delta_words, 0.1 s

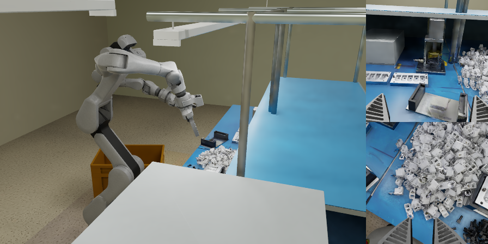R 73 659 1641, 34 93 14, 10 11 -99, 29. L 57 649 2027, 87 36 -33, -34 -2 -94, 119. Camera 848, 0 34 94, 100 0 0

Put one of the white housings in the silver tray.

R left 1 down 18 near 11 tipaway 3 ccw 9 tipright 1 open 1
